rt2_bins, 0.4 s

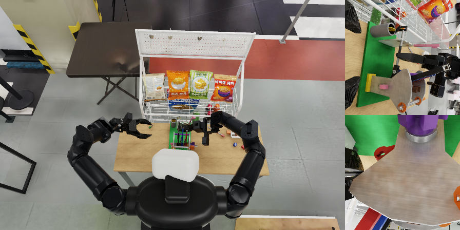R 503 -36 99, 10 87 -49, -7 50 86, 8. L 482 143 135, 9 -88 -46, -100 -10 0, 78. Camera -112 20 1347, 50 -1 -86, 0 -100 1

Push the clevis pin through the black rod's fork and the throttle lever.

0 128 128 128 128 128 128 255 144 145 98 121 133 183 106
